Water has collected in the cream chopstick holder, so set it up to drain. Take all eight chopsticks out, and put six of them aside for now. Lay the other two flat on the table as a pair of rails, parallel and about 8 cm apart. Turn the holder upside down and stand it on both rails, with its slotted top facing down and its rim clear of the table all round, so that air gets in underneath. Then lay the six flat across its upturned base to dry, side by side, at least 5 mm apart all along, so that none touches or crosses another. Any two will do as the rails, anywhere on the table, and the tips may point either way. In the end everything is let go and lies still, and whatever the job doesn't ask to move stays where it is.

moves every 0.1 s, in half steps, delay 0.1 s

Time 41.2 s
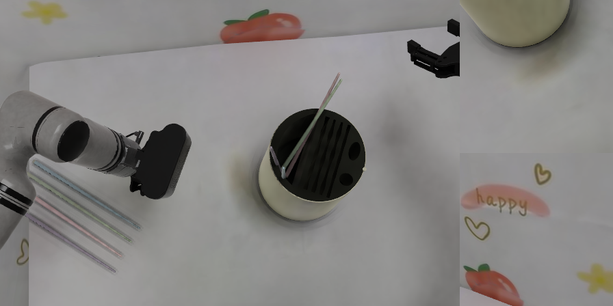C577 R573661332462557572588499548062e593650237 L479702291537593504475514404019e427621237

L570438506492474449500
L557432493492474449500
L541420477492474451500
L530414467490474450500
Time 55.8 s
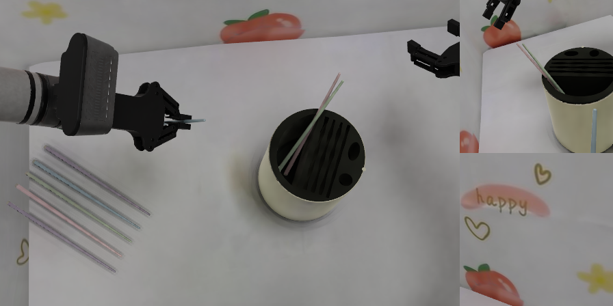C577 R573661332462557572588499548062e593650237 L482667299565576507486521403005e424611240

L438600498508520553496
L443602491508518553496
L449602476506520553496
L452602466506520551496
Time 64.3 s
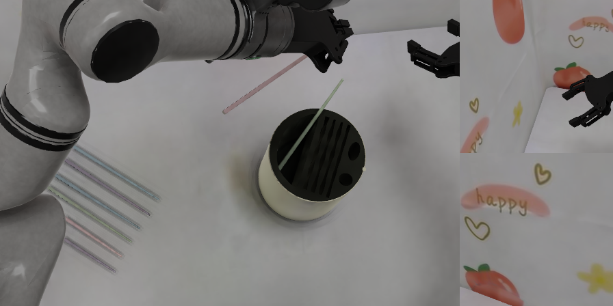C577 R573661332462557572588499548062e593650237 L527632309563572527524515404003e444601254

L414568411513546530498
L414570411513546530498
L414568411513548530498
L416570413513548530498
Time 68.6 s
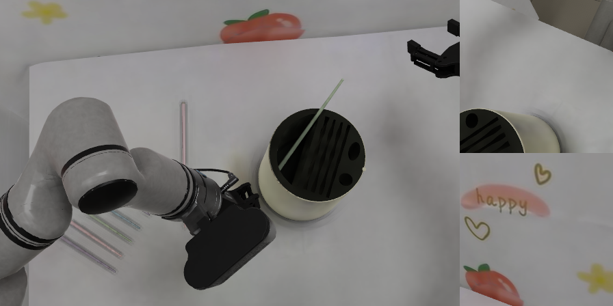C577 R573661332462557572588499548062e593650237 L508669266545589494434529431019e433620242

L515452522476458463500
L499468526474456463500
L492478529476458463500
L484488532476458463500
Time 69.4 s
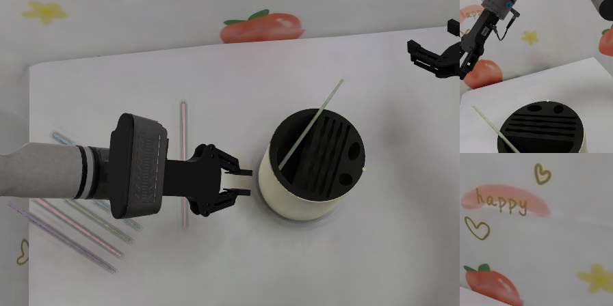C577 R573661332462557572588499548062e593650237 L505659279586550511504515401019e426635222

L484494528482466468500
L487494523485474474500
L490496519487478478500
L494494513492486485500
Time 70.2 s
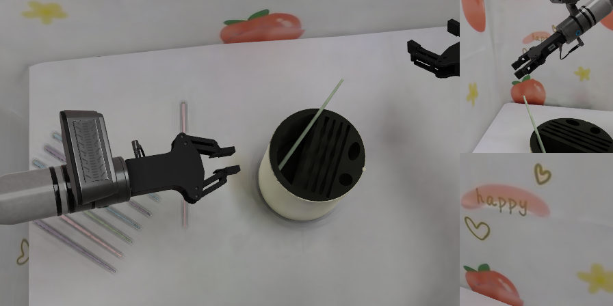C577 R573661332462557572588499548062e593650237 L502658284591535524526500403019e428642213

L502496500
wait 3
L509498507500494502500
L518500514497490506500
L539508529492480513500
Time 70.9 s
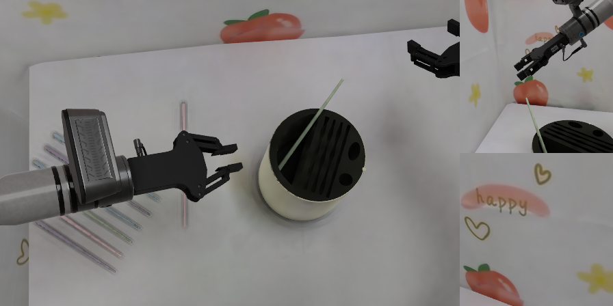C577 R573661332462557572588499548062e593650237 L504658285589536527529499404019e429642214

L555510543487470521500
L572506553487464525500
L579504562488458529500
L581500560490462529500
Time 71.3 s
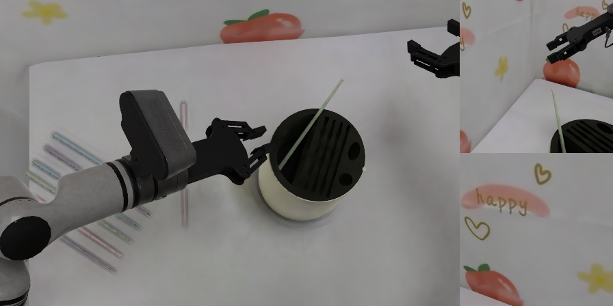C577 R573661332462557572588499548062e593650237 L519661297569557545558493419019e438641224

L580498556491466527500
L575504549491470525500
L571506543491474521500e588436591
L558518535494484513500e553444563
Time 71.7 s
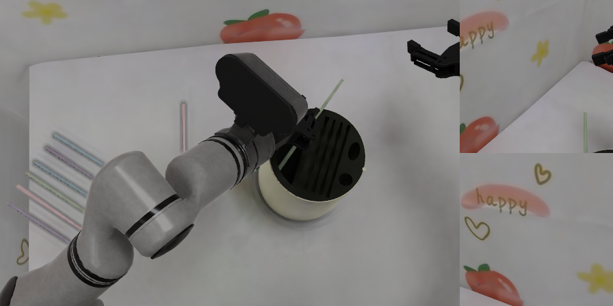C577 R573661332462557572588499548062e593650237 L532663306550570551575495434019e451636239

L540524539501494510500
L524530533
L526526521
L516518514e492478515
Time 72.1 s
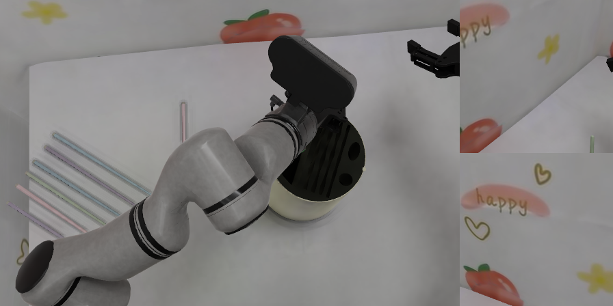C577 R573661332462557572588499548062e593650237 L539669312545572552577498436019e457629246

L509512509e484472518
L497500512502500500481
L495500507502500500481
L498500504500500500490
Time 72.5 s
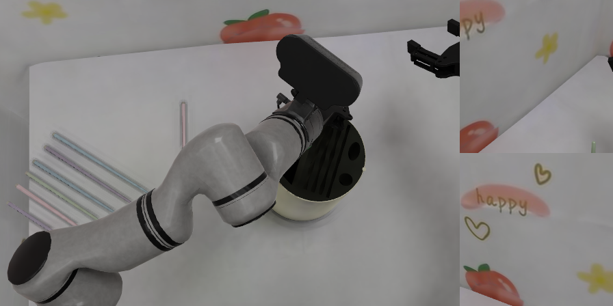C577 R573661332462557572588499548062e593650237 L539670313546572553576498436004e457627247

L498500504e491488507
L498500504e493488507
L498498504
L498500502
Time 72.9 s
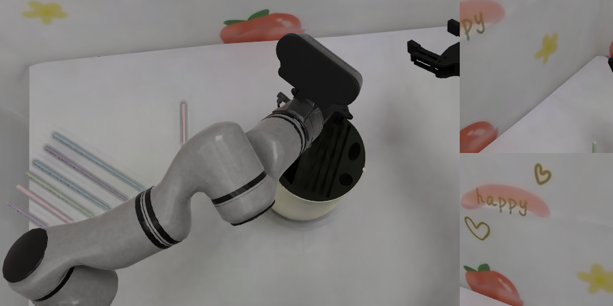C577 R573661332462557572588499548062e593650237 L539670313546572552576498436004e456626248

hold
hold
L500486504502500498497
L503472506504500497497
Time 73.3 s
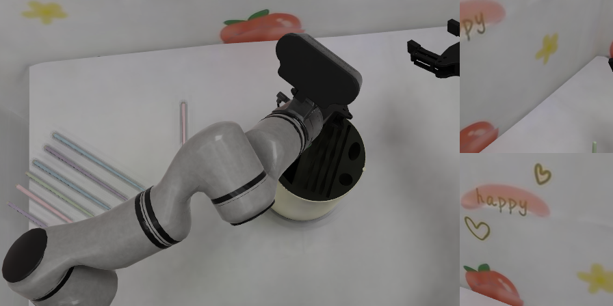C577 R573661332462557572588499548062e593650237 L539669313546572553577498436004e456625248

L511434511511500493497
L516408514513500490497e490462519
L519378523520500486497e489452523
L519362526522500485497
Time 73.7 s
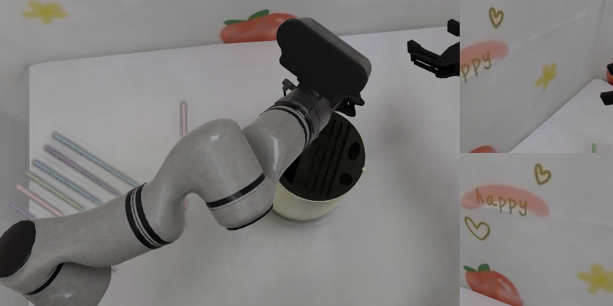C577 R573661332462557572588499548062e593650237 L542652316550563559577498436004e455620251

L521366525520502486497
L518380520518502488497
L514400514515502490497
L513416512513502492497
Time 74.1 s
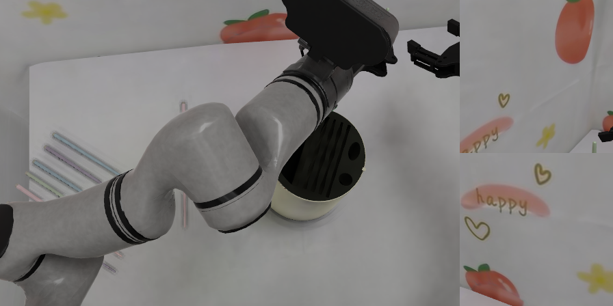C577 R573661332462557572588499548062e593650237 L546625321556549567576500435004e454612254

L504450497512512499497
L496474485513520508497
L478514469510528519497
L467540458509538527497
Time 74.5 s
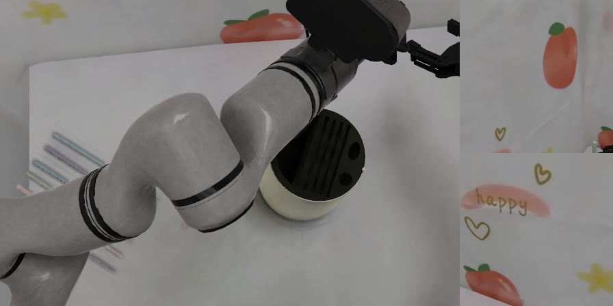C577 R573661332462557572588499548062e593650237 L545621318562547562566511426004e449609254

L460554451508542531497
L458554451510542531497
L458556449510542533497
L458556449508542533497
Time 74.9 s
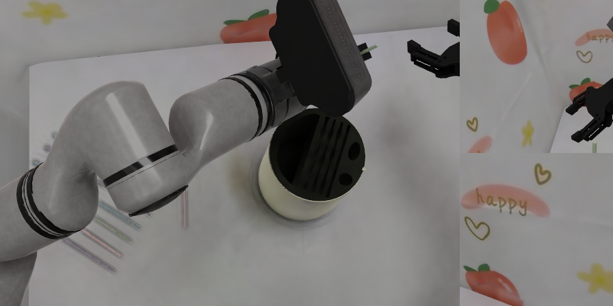C577 R573661332462557572588499548062e593650237 L536635306566561544529533410004e438606251

L458556449508544533497
L456558448508544533497
L456558446510542533497
L458558447510542535497
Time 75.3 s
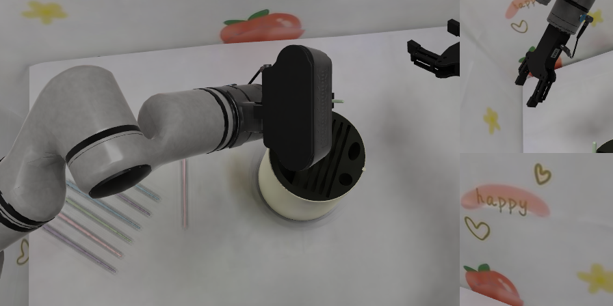C577 R573661332462557572588499548062e593650237 L527647296561574528489543410004e434604249

L460558445510544535497
L460556447510544533497
L460556447510544533497
L460556447510544535497
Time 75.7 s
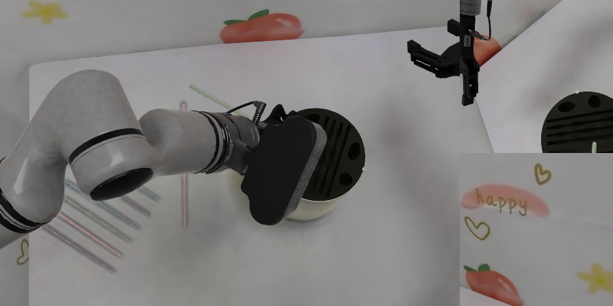C577 R573661332462557572588499548062e593650237 L520657286550585518455543422004e433602249

L462560449512544536497
L461564453512546536497
L463578459512546536497
L464588465510546533497
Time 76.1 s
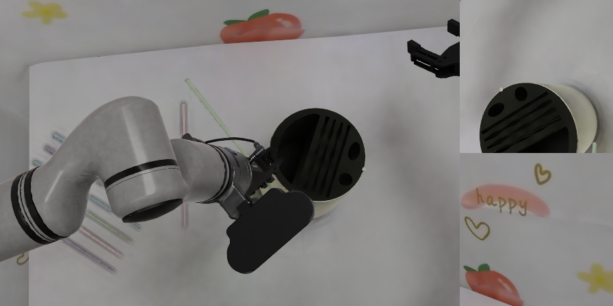C577 R573661332462557572588499548062e593650237 L510674277528595512420531449004e437603251

L467606476510546533497
L468620484512544534497e540552505
L475628493510542531497e544560501
L478634495509540529497
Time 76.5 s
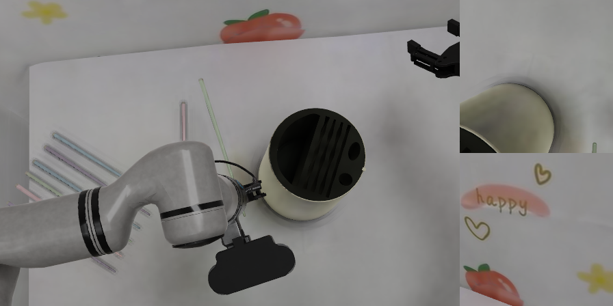C577 R573661332462557572588499548062e593650237 L501699275508599515403511479004e443611251

L488622499508532521497
L495608493504524515497
L501586494501514508497
L505570493500508504497
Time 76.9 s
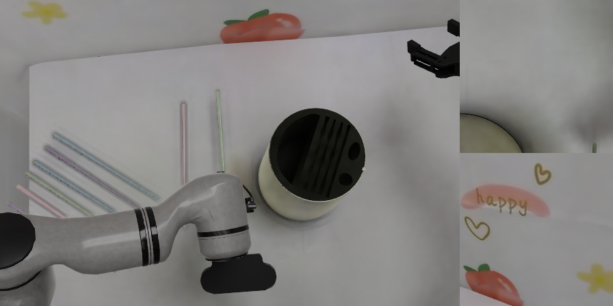C577 R573661332462557572588499548062e593650237 L498719276499598518400500494004e450619250

L507546495
L507530493
L507514495500500498517
L505506495500500498517
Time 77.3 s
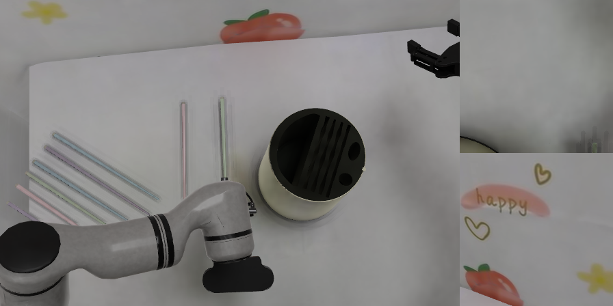C577 R573661332462557572588499548062e593650237 L499724275499598518400500495012e452623249

L504502497500500500513
L502502496
L502500496
hold
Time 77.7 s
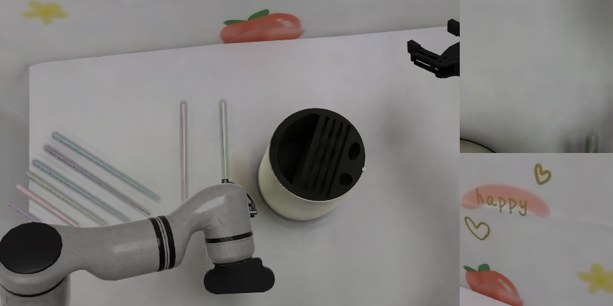C577 R573661332462557572588499548062e593650237 L499724275499598518400500495019e452623249

hold
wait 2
R500502496 L500486498
R499504494500498500500 L500472500
R498512486498494498500 L499444508502510498500
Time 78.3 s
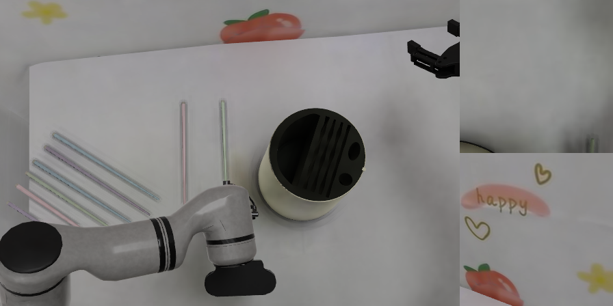C577 R573662331461557572587498549062e594650235 L500720274500598517400501497019e450620250

R499518478496490498500e523498481 L497422512504518498500
R498526468494488497500e528498471 L493430521510530497481
R500530464497488496500 L493448527514542498481
R496538453495484495500 L494460530517550496490
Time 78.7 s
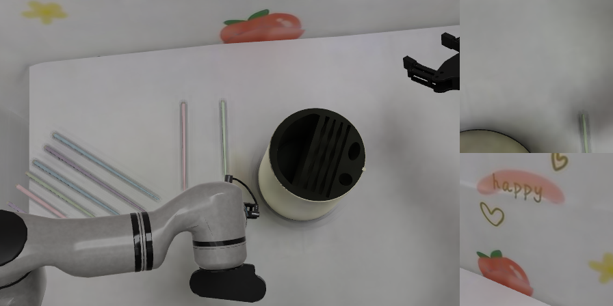C577 R572667325456560566582497557062e596650231 L501708277508597523403502524000e444613251

R492542447493480495500 L496464530517552496500
R491546442493480495500 L496470530517552496500
R489548440495480495500e517498456 L498472530519552494500
R485552438493480495500e516498454 L498480530521550494500
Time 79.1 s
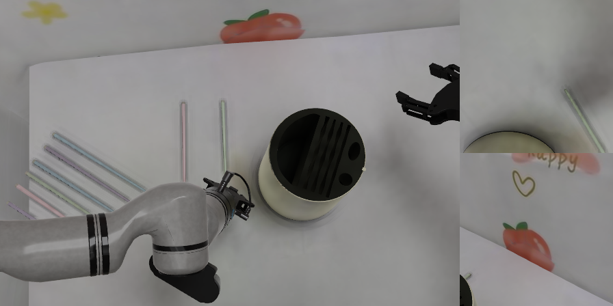C577 R569675315449564558573497568062e598650225 L502703281520594528418500557000e436607249

R491550440493480495500 L498484532521550496500
R487548442494480497500 L502490532522550499500
R485550440494482497500 L502492534525550497500
R481550441494484497500 L504500533525550497500
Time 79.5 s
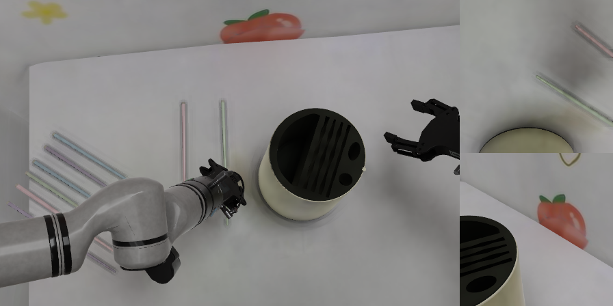C577 R566686302444568547561497579062e599650217 L503701287535588533450488586000e430603247

R479548441494484497500e505496462 L504502537527548497500
R478546445494484497500e511492463 L508506535527548495500
R486544452494486497500 L510508535527548495500
R485538458496488498500 L512504538529548495500
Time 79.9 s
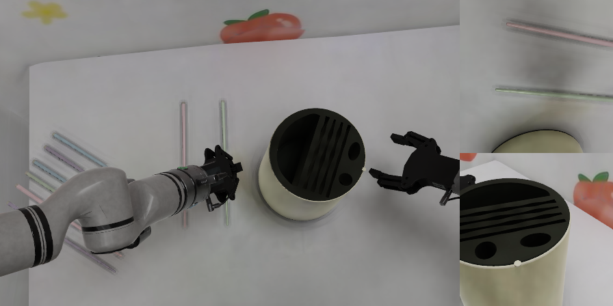C577 R562695291440571537552498586062e599650211 L503704293548581533484471594000e432599249

R483536460496488500500 L519500541531548496500
R484532466496490500500e507492477 L526500537529550495500
R486528470498492500500e511490475 L529504530529554495500
R493524475500494498500 L528504521525550495500
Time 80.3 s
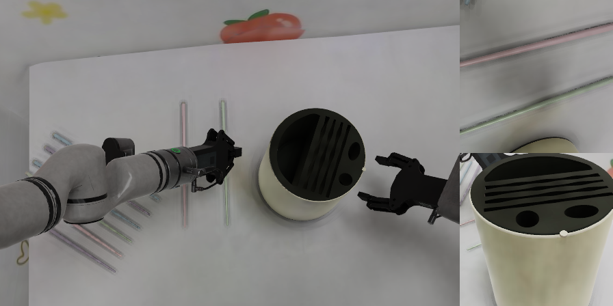C577 R558701284438572532545499589062e599649207 L506705302561573531515452586000e441598253

R493522477498496500500 L523508513521542496500
R490516483498496500500 L517510508516534498500
R492514485e513490490 L512510503512526497500
R495510489e520488488 L508506501508518499500
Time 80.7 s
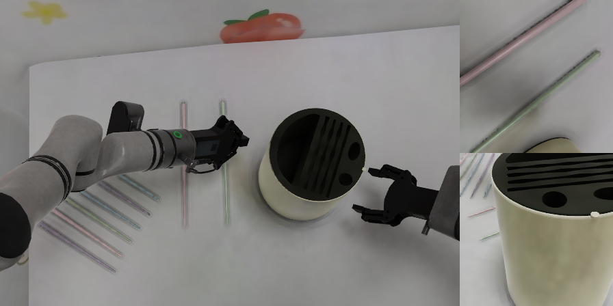C577 R556704281437572530543500590062e599649205 L508706304567569525531443576000e446604254

R503506494498498500500 L506506499504512498500
L504502498
L502502496
hold
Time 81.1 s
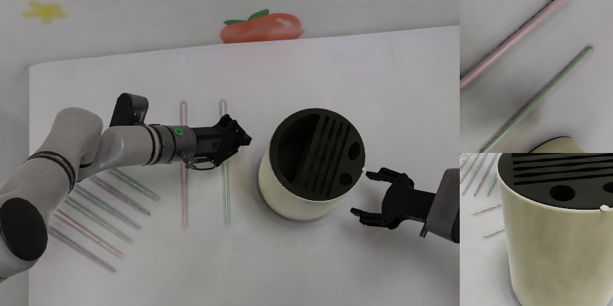C577 R556705281437572529542500591062e601647204 L509707304569569523534441573000e447607254

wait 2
R492500503 L507502495
R485500506 L515502492
R476500513 L523498491
R472498517 L527496493
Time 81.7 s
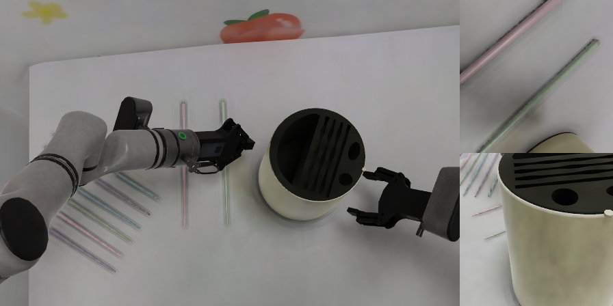C577 R553705282437573528542501591062e601648206 L512707302569569522535441573000e448607254

R474498515e507498505 L523496495
R480498512e514494504 L516498498
R487494510504500500500 L519494490500500498500
R483488510504500502500 L526490481497504496500
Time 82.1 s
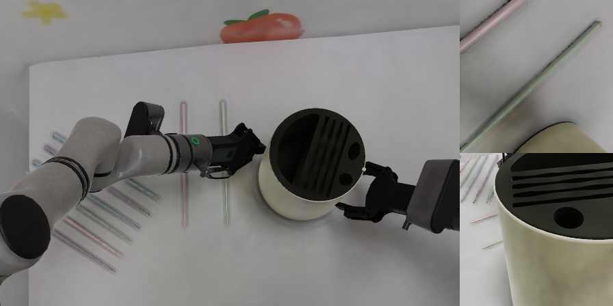C577 R550705283437572528542501591062e602648207 L515707301569569523534441573000e449606254

R483486508503500504500 L529488475495506493500
R479484510505500507500e512494501 L536488470495508491500
R481484510505500507500e512494499 L534488472495506491500
R481484510503500506500 L534488472495506491500
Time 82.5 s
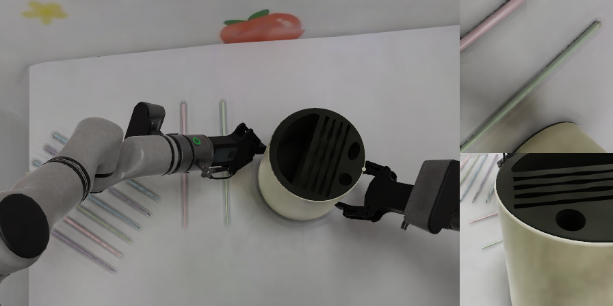C577 R550705283437572529542500591062e603647207 L515707301568569523535442573000e449605255

R481484510503500506500 L534488472495506491500
R481484510503500506500 L534488472495506491500
R481484510503500506500 L534488472495506491500
R481484510503500506500 L534488472495506491500
R481484510503500506500 L534488472495506491500
R481484510503500506500 L534488472495506491500
R479474510503500506500 L534478472495506489500
R476464511505500507500 L536468472495506489500
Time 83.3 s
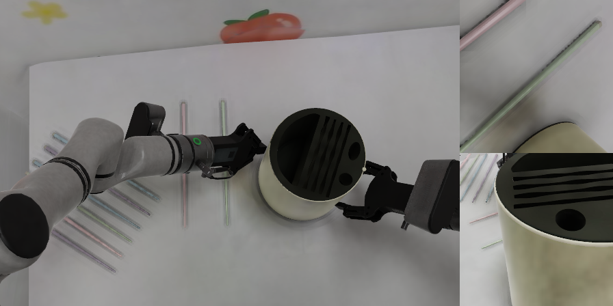C577 R550704283437573528542501591062e603647206 L515707300568569523534442573000e448604255

R478456513513498510500 L535458476495506489500
R480454514518498514500 L537452476497506490500
R477454509532496520500 L535452474497504490500
R473452509542496521500 L531452476495504491500
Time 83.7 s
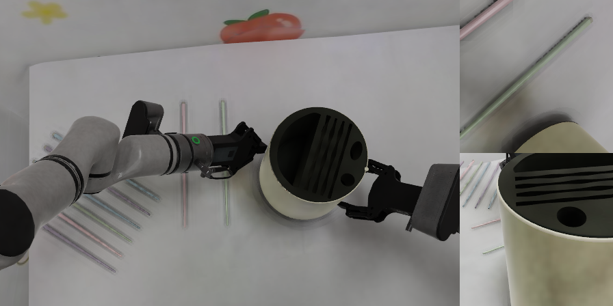C577 R549699284433565537538487592062e602646200 L515702300568569524534442574000e446599255

R471454507544496521500e477490443 L529448477495502489500
R469452508548492520500e481490457 L527446479497502490500
R467452504548488520500 L525448477497502490500
R465452506548486518500 L523446479497502490500
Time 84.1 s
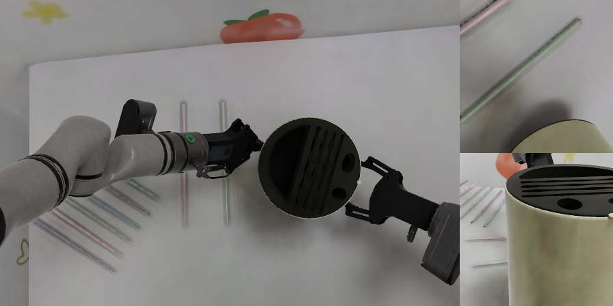C577 R547693285425544550533459585062e598645193 L512695300567569526532442575000e442592254

R461450507548484516500 L519446480497502490500
R459450507547482514500e496510518 L516448482497502490500
R457450509547480512500e507510529 L514450484497502490500
R457454507547478510500 L512450481497502490500
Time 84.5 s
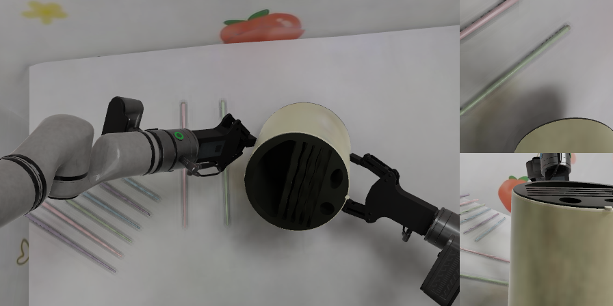C577 R544688286419527552526437573062e596647196 L509690300567569528529442576000e439587253

R455456507547476508500 L511450479497502490500
R453454506547474508500 L508452483497502490500
R451456506548472506500 L506454485499502490500
R453458508548472504500e515510574 L506456483499504490500
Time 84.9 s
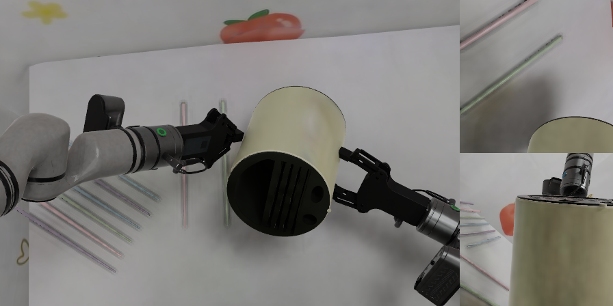C577 R537682288410508544516414548062e598649208 L502684301565569531526441577000e435582250

R452462510546472500500e519504579 L504458482497504490500
R454464511545472497500 L504460480497504490500
R456466513547474496500 L504460482497504490500
R454466511549476494500 L504462484497502490500
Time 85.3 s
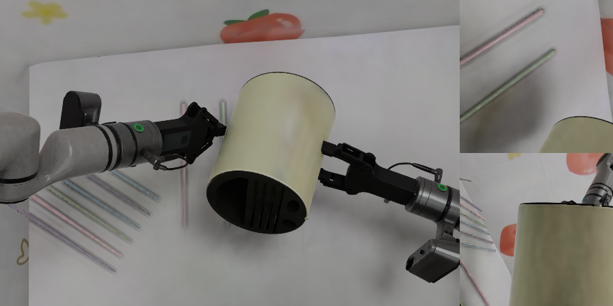C577 R531678291405502530504402520062e600650221 L495679302564569533523441577000e432578247

R452466510549478494500 L501464488497502490500
R452468510547478492500 L501468488497502490500
R452470512547480492500 L501470490497504490500
R452472512549480492500 L501472490497504490500
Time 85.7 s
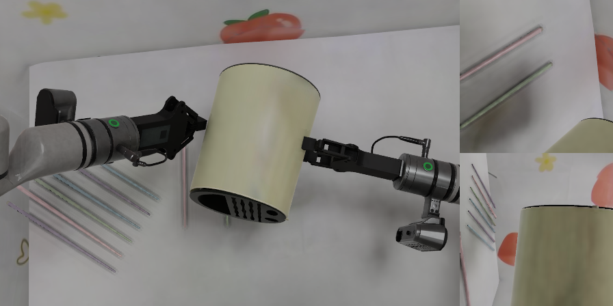C577 R524676295402503519494401487062e599649233 L487677304563569535521442578000e429576245

R452476510550480490500 L503476492499502490500e483500488
R454480511550480490500 L505478495499502490500e481504488
R456482513548482490500 L504480497499502490500
R456484513548482490500 L506482497497502490500
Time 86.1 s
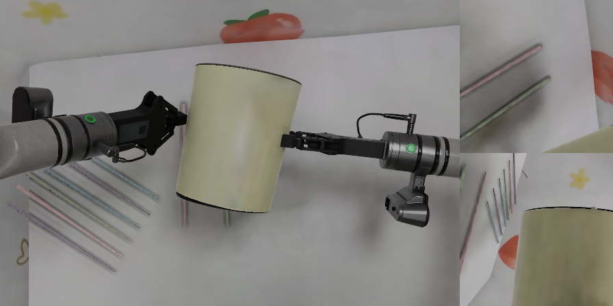C577 R518675298401508511488410457062e597647241 L481676306562569537518441579000e427576243

R458488513550482488500 L508486497497502490500
R458490513548484488500 L508490497499502490500
R460494511548484488500 L511496495497502490500
R462498512548486488500 L515500496497502490500
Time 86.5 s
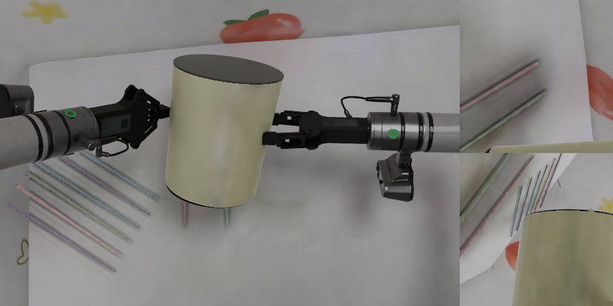C577 R512676301402517505485432428062e595645247 L475677308561569539515441580000e425578243

R465500510548486488500 L517504494499502490500
R465502508548486488500 L519506494499502490500
R467506506548486488500 L523508497497500490500
R469510504548488488500 L525508497499500490500
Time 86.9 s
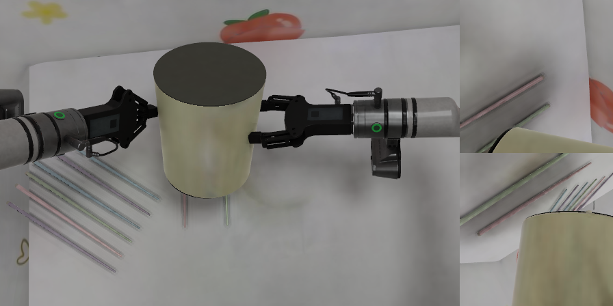C577 R508679305404527505485462409062e594644249 L470681310559569541513441580000e424582243

R472512499546490489500 L527512493499500490500
R474514497543490491500 L531512494499500490500
R479516493537492492500 L537510494499502490500
R481514494533492494500 L537508494499502490500
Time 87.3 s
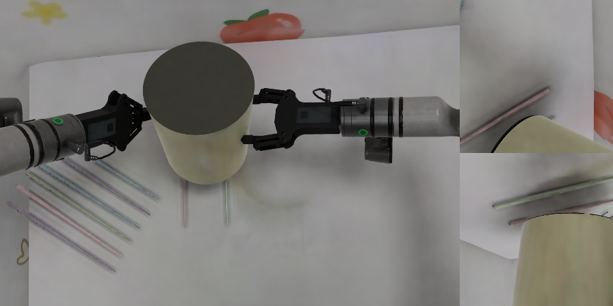C577 R506684307407535510487494401062e593646248 L468687310557569543510442581000e423586243

R481512490525494497500 L541506493499504488500
R481510488518494500500 L541506493499504488500
R483508488508496503500 L543504493499504490500
R483508488 L543500493499506490500
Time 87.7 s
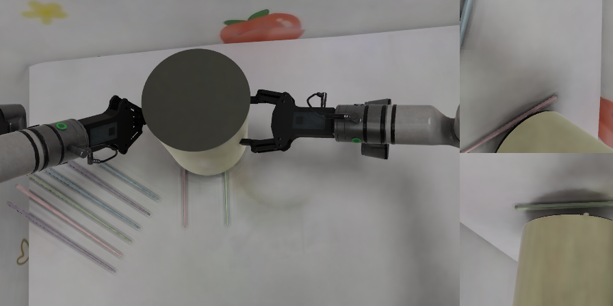C577 R506689307408537513489508401062e592647245 L468692309557570544509442581000e422590243

R483500488 L543492495501506488500e496516498
R481490488502496504500 L541486493501506488500e495510495
R481484488502494504500 L539484493499506490500
R481484488501494506500 L541482493499506490500
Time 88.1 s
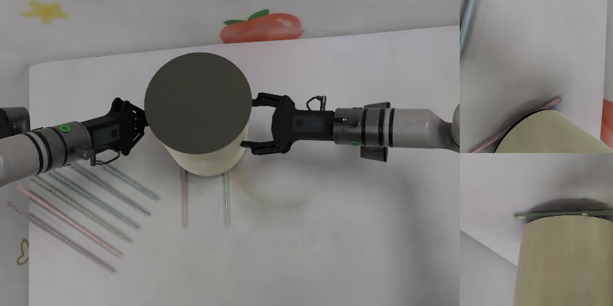C577 R506690307408537514489508401062e592647245 L468693310557569544508442581000e422592242

R481486488499496506500 L541480493501506490500
R483486488500496504500 L541480493501506490500
R483486488500496504500 L541480493499506490500
R483486488500496504500 L541482493499506490500
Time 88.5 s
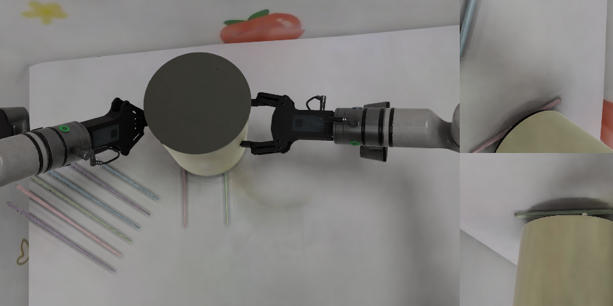C577 R506690307408537514489508401062e591647245 L468693310557569544508442581000e422592242

R483486488500496504500 L541482493501506490500
R483488488502496504500 L543482493501506490500
R483488488502496504500 L543480493499506488500
R483488490499496506500 L541480495499506488500
